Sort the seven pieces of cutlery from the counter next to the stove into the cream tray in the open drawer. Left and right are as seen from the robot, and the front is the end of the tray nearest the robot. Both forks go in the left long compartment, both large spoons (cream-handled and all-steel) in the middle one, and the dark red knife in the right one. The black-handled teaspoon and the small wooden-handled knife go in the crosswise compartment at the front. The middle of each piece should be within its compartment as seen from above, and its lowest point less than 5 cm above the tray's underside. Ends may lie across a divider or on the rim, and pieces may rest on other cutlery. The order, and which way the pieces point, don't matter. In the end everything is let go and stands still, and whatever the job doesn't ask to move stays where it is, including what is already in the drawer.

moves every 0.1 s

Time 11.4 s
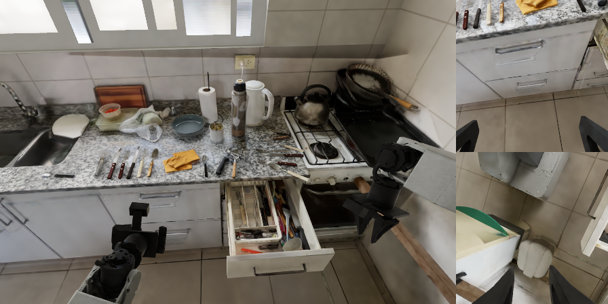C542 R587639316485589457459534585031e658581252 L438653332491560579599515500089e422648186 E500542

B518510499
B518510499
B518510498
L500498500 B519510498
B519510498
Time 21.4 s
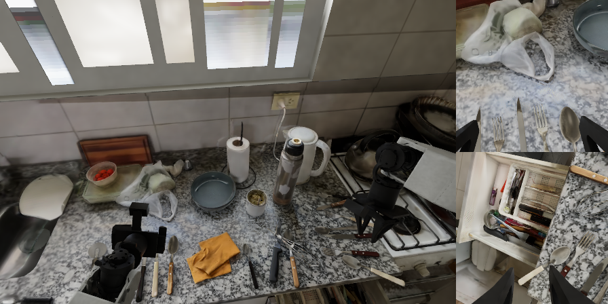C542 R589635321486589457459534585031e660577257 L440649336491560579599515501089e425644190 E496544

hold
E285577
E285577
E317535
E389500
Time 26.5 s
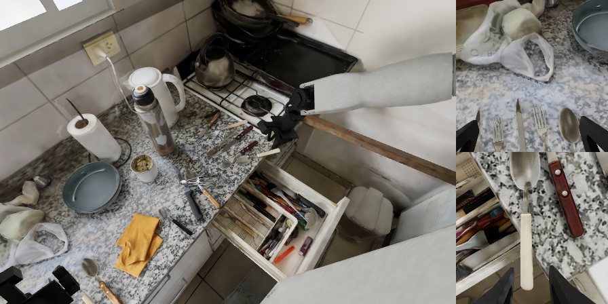C558 R538675370466593488467500594031e637565334 L389649258439560552572515568089e478644141 E457558

R496507497
R496507497
R496507497
R497507497500499499500
R497507498
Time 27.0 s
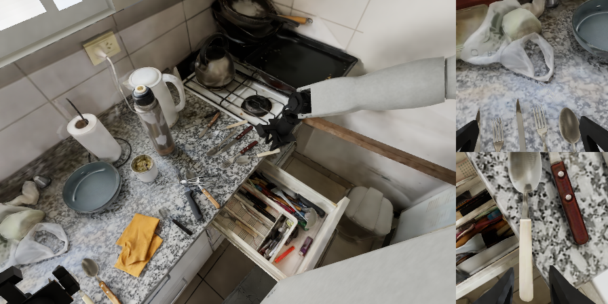C558 R537679370466593488466500594031e635568335 L389649258439560552572515568089e478644141 E457558

R496507498
R497507497
R497507497
R498507497
R498505498
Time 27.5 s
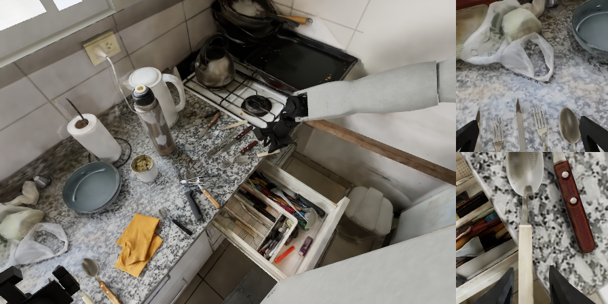C558 R535682369466593488466500594031e634570335 L389649258439560552572515568089e478644141 E457558

R498505498
R499506499
R498508499
R498508498
R498508497
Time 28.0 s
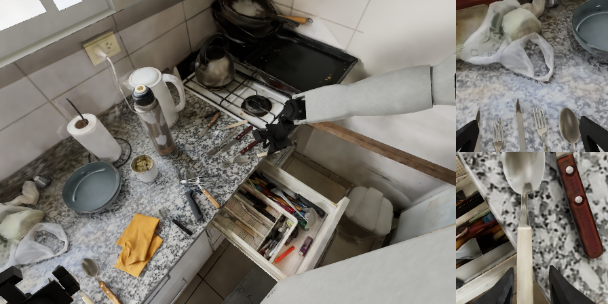C558 R535685369467594488467500594031e633572335 L389649258439560552572515568089e478644141 E457558

R498507498
R498507498
R498507499
R500500500
hold
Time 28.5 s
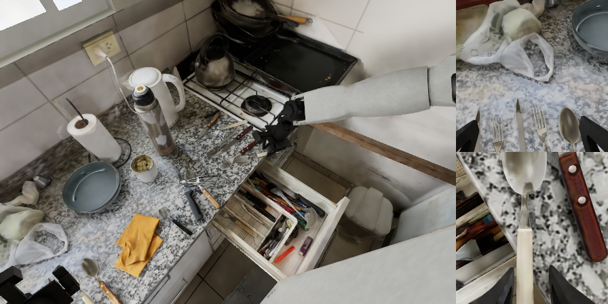C558 R535686369466593487466500594031e632573336 L389649258439560552572515568089e478644141 E457558

hold
hold
R500501499
R500502499
R500502499500500500468
R500502499500500500468
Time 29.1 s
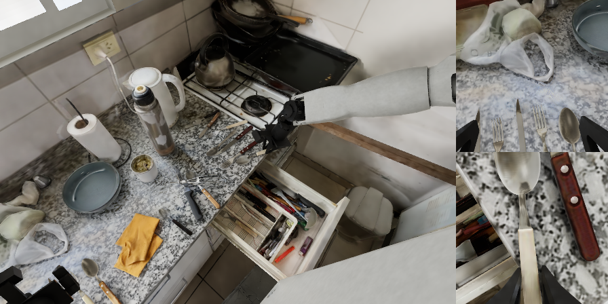C558 R535687370466593489467499594016e632573336 L389649258439560552572515568089e478644141 E457558

R501502496498499499482
R500502496499500499487
R500502497499500500487
R500501496499500500487
R502492495499501500490
R503482495499502500490
